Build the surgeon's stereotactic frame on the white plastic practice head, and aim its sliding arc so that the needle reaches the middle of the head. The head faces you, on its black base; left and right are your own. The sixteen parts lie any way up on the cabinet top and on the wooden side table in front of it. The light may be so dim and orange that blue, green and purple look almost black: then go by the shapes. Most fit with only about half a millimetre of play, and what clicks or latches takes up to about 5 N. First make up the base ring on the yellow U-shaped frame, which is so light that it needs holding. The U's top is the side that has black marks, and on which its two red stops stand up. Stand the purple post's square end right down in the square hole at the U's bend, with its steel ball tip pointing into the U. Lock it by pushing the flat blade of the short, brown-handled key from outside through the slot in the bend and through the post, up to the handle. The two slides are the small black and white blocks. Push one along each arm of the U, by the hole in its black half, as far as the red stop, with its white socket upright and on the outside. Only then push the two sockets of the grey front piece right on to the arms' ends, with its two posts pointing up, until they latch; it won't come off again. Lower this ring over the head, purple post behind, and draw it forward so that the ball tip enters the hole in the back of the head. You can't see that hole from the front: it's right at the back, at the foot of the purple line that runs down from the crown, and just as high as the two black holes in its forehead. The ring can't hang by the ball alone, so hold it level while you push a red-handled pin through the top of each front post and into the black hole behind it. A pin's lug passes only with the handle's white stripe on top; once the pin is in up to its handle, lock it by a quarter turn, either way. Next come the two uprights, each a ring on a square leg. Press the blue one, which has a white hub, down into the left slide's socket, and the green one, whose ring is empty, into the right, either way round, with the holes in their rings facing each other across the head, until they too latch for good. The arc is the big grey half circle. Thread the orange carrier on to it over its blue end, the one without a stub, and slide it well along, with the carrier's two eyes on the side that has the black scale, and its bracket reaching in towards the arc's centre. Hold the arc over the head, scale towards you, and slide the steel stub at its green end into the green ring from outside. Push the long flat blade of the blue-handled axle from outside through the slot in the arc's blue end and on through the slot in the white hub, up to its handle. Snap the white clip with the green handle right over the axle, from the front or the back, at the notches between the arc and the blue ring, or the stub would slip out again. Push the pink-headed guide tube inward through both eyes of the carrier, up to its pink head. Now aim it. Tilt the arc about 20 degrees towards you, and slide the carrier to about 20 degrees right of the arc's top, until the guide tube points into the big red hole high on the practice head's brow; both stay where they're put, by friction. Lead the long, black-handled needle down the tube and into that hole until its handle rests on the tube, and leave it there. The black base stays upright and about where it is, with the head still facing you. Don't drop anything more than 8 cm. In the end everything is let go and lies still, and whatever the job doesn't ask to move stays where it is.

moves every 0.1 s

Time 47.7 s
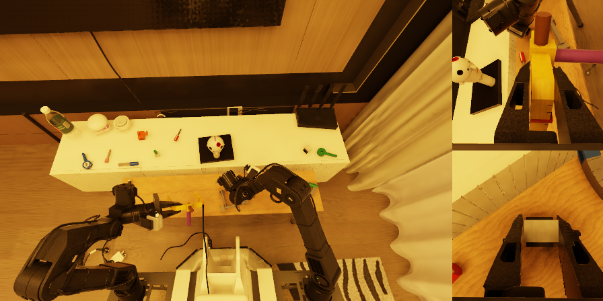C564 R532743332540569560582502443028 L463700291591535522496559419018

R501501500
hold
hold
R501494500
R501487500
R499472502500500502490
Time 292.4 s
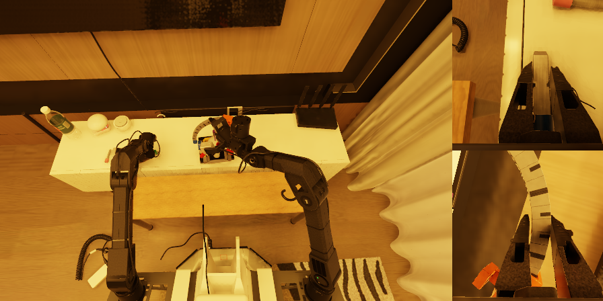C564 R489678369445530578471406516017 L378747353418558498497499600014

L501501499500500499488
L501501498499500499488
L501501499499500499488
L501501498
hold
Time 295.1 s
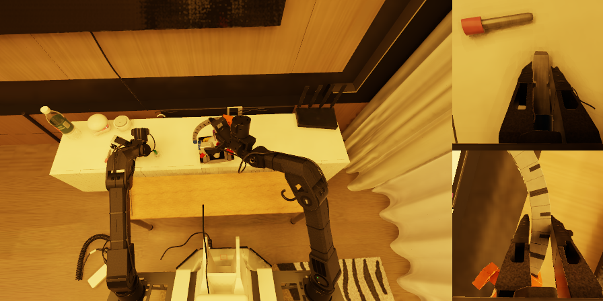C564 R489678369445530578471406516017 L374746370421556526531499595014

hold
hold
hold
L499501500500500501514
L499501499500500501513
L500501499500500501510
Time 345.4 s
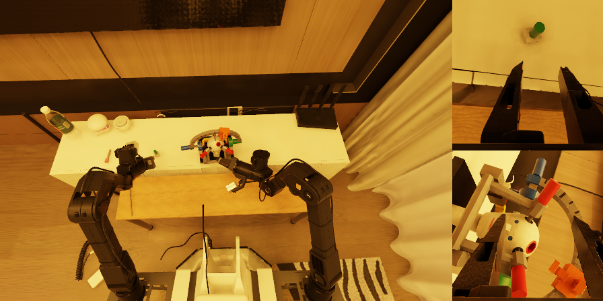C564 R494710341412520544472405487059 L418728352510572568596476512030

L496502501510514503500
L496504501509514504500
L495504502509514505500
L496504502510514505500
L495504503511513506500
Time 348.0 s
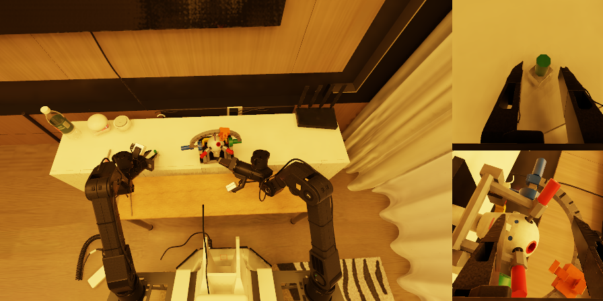C564 R494710341412520544472405487059 L418738364533549580592501461030

L503503506
L503503505
L504503505
L503502504499500500470
L502501502499500500470
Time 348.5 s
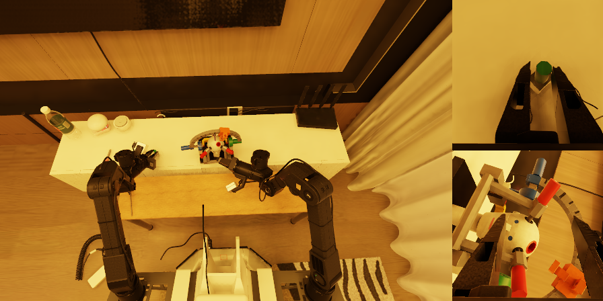C564 R494710341412520544472405487059 L418739366533550580592500462015

L501499501500500500484
L501499501500500500489
L501499501500500500489
L501499500500500500489
hold
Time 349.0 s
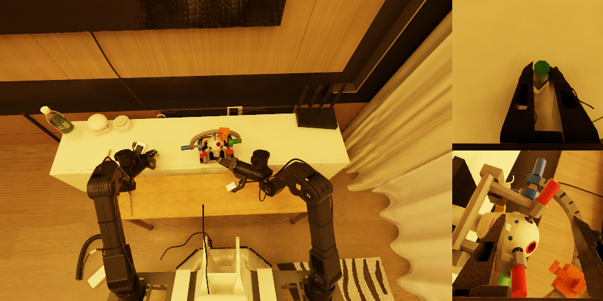C564 R494710341412520544472405487059 L418739366533550580592500462012

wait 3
L501493500
L501485500
L501470502501500501490
L501458504502501502490
L508448507505505506490
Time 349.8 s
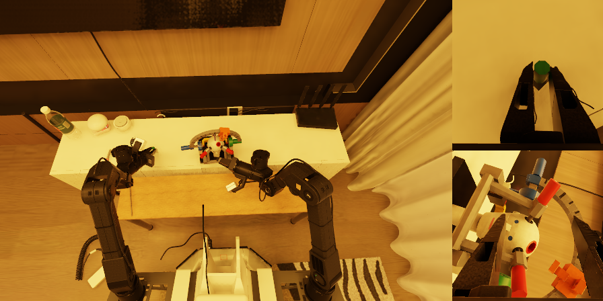C564 R494710341412520544472405487059 L420729366533552579592502460012

L515445507506509510490
L520453505507511513490
L521461503507512513490
L521471499506512513490
L520475498506512513490
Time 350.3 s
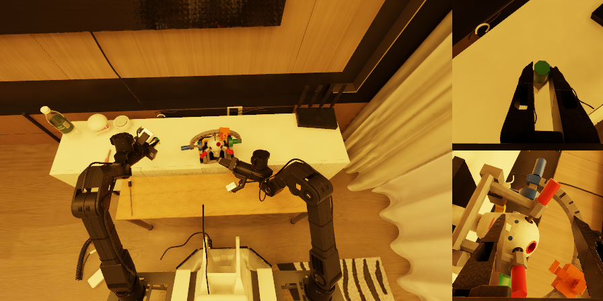C564 R494710341412520544472405487059 L429711367537553576578527444012

L520478497507512512490
L520480497507512512490
L519484496506512513490
L519485495507512513490
L518486494507511512490
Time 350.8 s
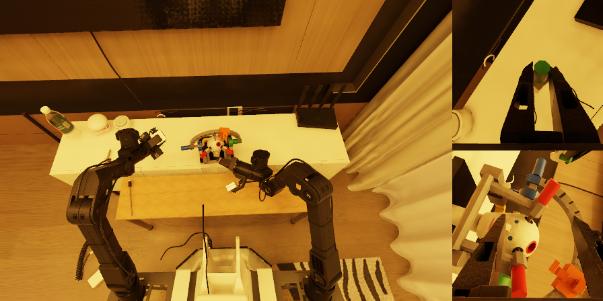C564 R494710341412520544472405487059 L439704365541554574555550433012

L518489493507512512490
L518491493507512512490
L518493493507512512490
L518494491507512512490
L517496491507512511490
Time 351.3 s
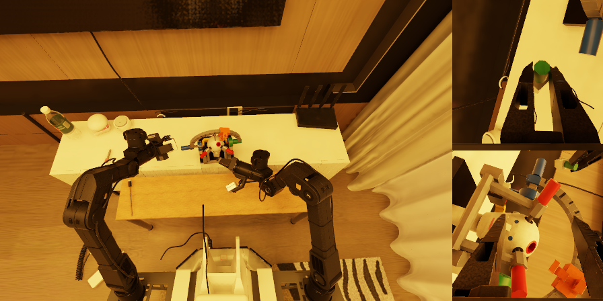C564 R494710341412520544472405487059 L448702361545555571526568431012

L517498489507512511490
L516502488507512512490
L516504487507513512490
L516505487507513511490
L515505487508512511490
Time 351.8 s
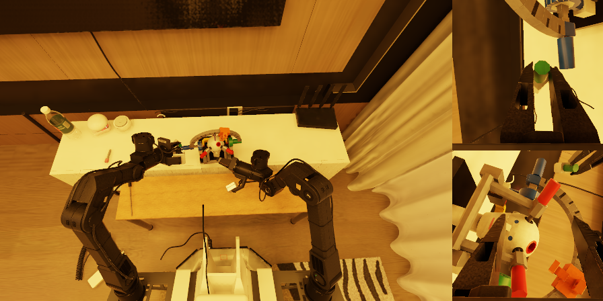C564 R494710341412520544472405487059 L455703356549556567497578437012

L515506486508512511490
L515507485508512511490
L515508485508512511490
L514510484508513511490
L514510484508513510490
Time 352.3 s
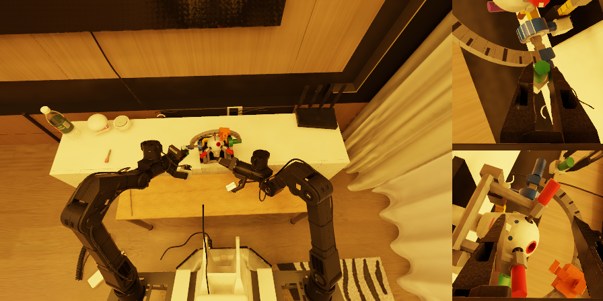C564 R494710341412520544472405487059 L463707348552557564465582456012

L513511485507512510490
L513512485507512511490
L513513486508513511490
L512515486508513510490
L510516490508512510490
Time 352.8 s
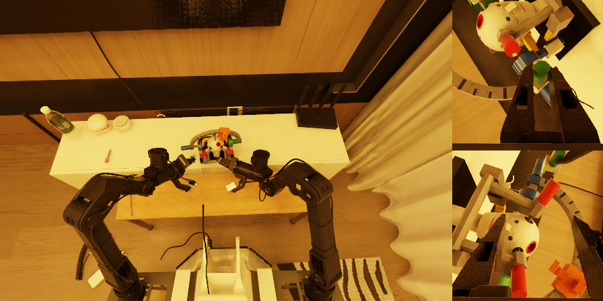C564 R494710341412520544472405487059 L470712342556557560441578480012

L510516493508512510490
L506511504506509508490
L502507512503506504490
L500503516502503502490
L498502515502502502490
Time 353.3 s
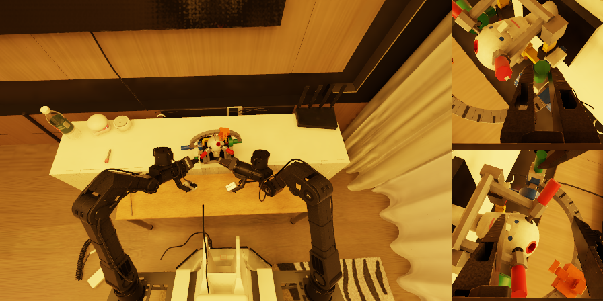C564 R494710341412520544472405487059 L472716344558558557432573494012

L499503511502502502490
L498503510501501502490
L498502509
L498500509
L498500510
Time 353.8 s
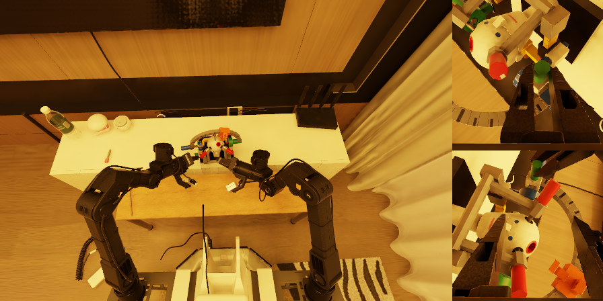C564 R494710341412520544472405487059 L472717348558559557431572496012

L499500507
L499501504
hold
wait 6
L500500502501499500490
L501499504501498501490
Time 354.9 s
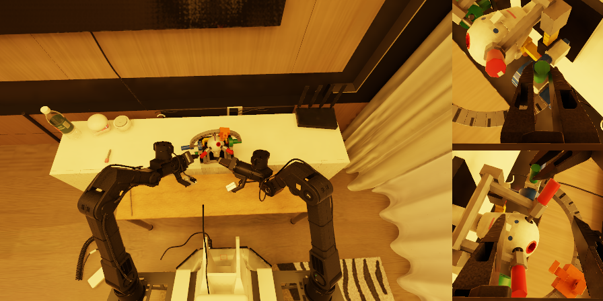C564 R494710341412520544472405487059 L471717350557559558430572496012

L501500503
hold
hold
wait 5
L500500499500499500490
L499501497499498501490
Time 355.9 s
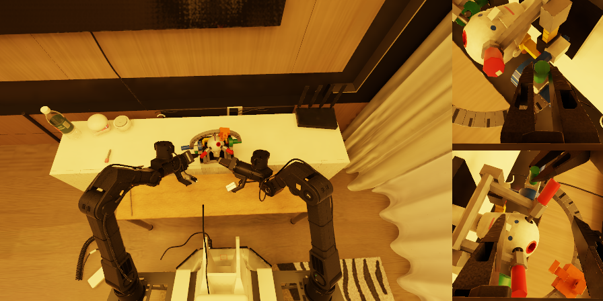C564 R494710341412520544472405487059 L471717351555559559430571495012

L500500497
L500501497
hold
hold
hold
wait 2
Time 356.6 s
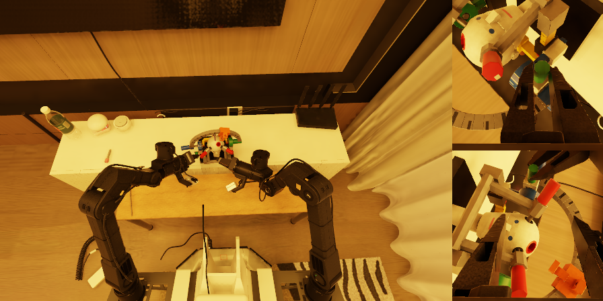C564 R494710341412520544472405487059 L471718350554560559429570494012

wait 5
L500499501
L500498501
L500498501
L500498501
hold
hold
hold
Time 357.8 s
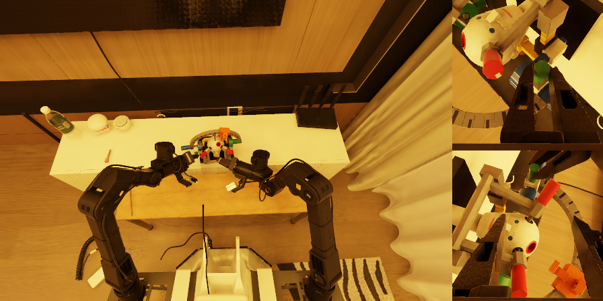C564 R494710341412520544472405487059 L471717350554560559429570494012

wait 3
L500500501
L499501501
L499502501500499499490
L500502501
L500501502
L499502503
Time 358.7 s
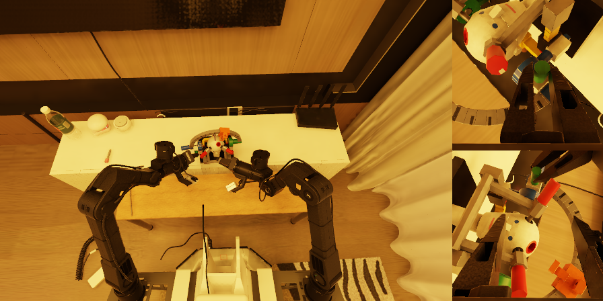C564 R494710341412520544472405487059 L471716351554559560430571494012

L499501504
L498501506501499500490
L498502506
L498502506
L498502504
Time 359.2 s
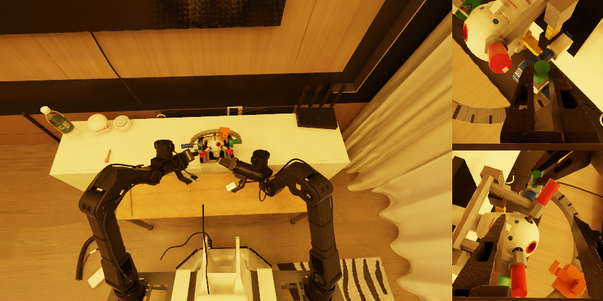C564 R494710341412520544472405487059 L471716352555558560430571494012

L498502503
L499503501499500501490
L499504500
L500504500
L499504500
